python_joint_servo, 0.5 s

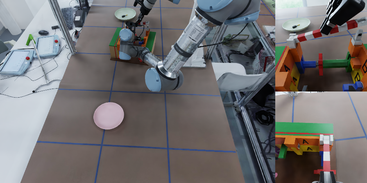R joints 25 -58 121 -108 78 81, 436 -149 219, 48 -8 -88, -17 -99 0, 14. L joints -38 -133 -71 -163 -133 4, 460 -21 165, -11 -75 -65, -99 16 -3, 76. Camera 377 1112 1026, 3 -58 -82, -100 -4 0
right.servo_j([0.428, -1.004, 2.110, -1.878, 1.355, 1.410])
right.gripper.move(0.014)
left.servo_j([-0.666, -2.330, -1.242, -2.842, -2.321, 0.066])
left.gripper.move(0.076)

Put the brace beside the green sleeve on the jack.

right.servo_j([0.393, -1.020, 2.114, -1.862, 1.275, 1.435])
right.gripper.move(0.000)
